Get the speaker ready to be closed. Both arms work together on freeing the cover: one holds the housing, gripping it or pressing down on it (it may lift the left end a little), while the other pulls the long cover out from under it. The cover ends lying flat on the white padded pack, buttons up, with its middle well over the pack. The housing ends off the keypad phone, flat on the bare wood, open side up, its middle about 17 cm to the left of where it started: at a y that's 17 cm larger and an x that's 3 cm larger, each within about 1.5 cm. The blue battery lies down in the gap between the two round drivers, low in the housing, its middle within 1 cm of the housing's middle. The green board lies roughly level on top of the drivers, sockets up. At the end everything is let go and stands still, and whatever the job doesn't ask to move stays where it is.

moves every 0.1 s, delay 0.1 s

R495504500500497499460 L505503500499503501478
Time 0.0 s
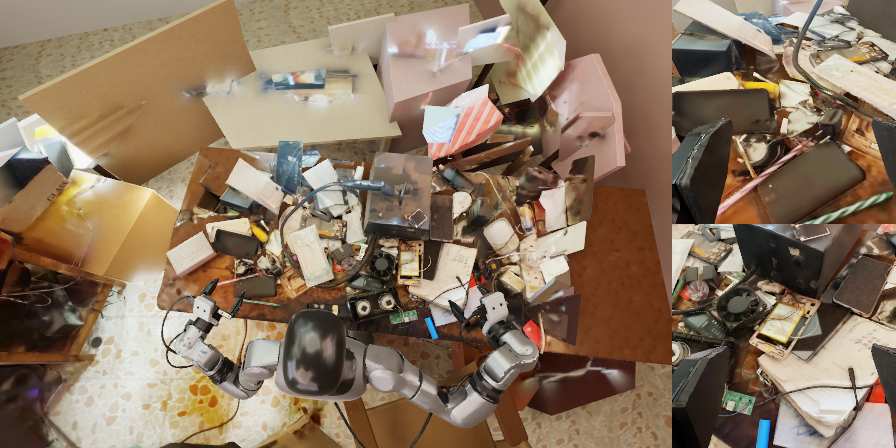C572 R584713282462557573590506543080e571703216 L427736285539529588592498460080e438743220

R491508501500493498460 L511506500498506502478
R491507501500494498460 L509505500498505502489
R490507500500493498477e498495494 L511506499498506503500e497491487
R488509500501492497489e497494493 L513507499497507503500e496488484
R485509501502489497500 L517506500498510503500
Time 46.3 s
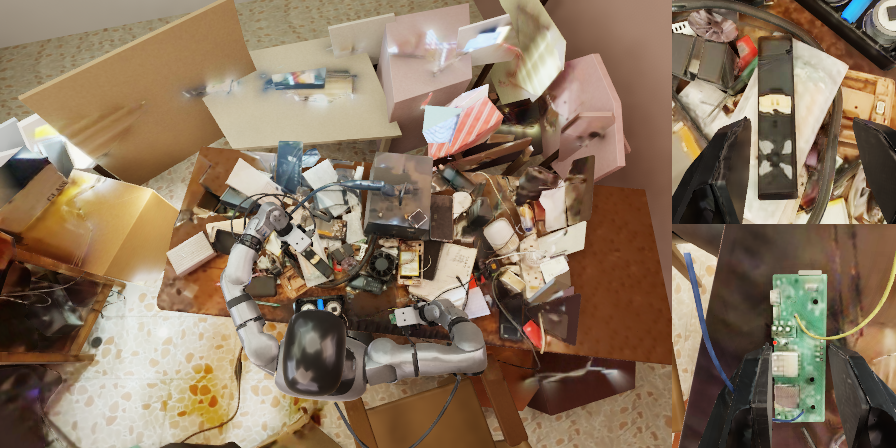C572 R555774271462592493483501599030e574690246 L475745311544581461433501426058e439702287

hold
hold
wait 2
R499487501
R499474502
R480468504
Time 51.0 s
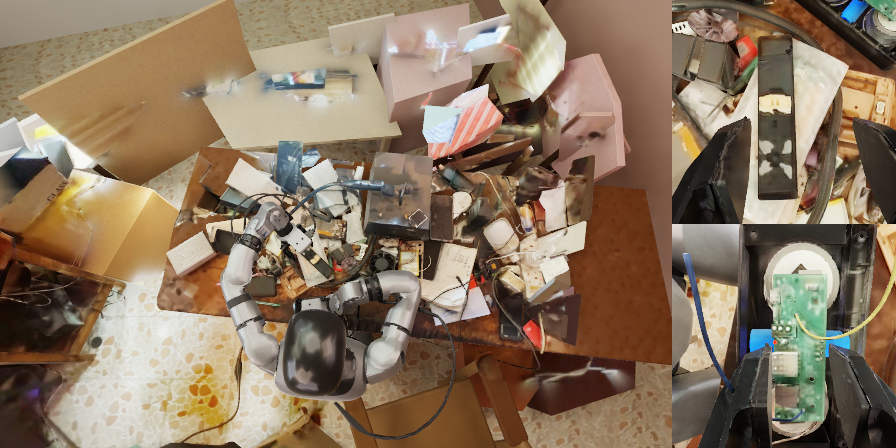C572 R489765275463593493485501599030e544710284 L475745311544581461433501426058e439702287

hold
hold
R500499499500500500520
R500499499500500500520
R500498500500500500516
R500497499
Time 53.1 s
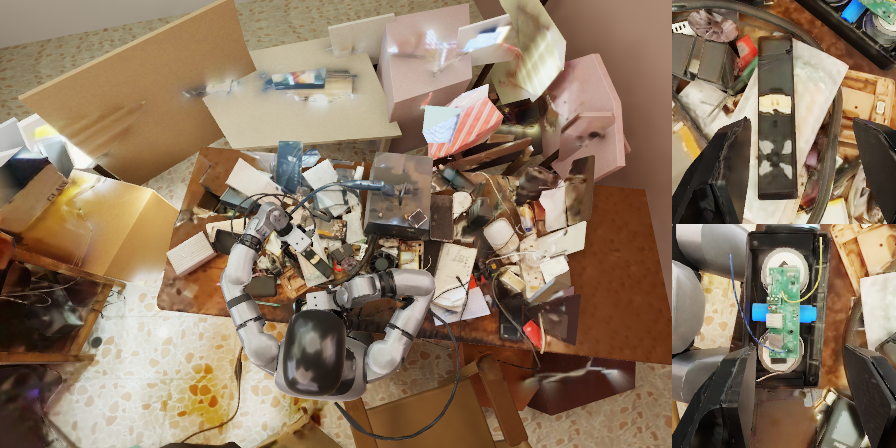C572 R493748278463593493485501599048e549695284 L475745311544581461433501426058e439702287

hold
hold
hold
hold
hold
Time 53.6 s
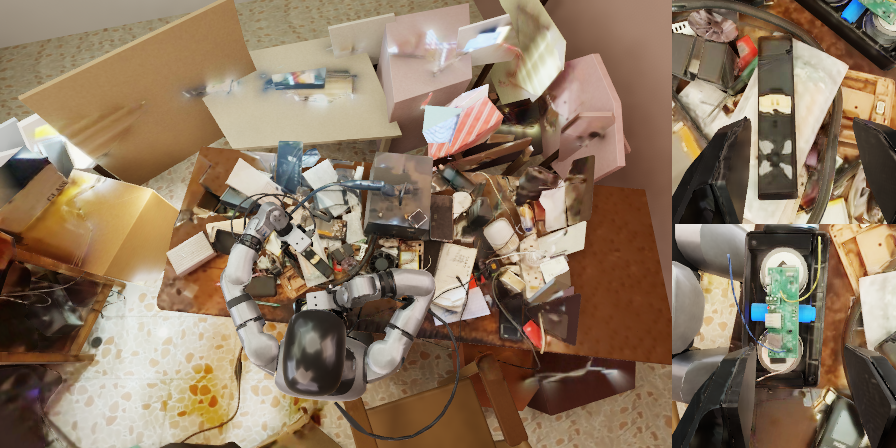C572 R493748278463593493485501599048e549695283 L475745311544581461433501426058e439702287

hold
hold
hold
hold
hold
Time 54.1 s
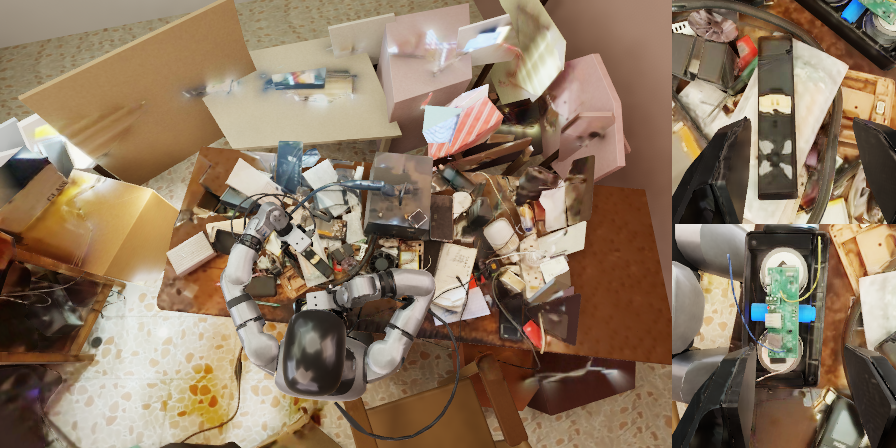C572 R493748278463593493485501599048e549695283 L475745311544581461433501426058e439702287

done
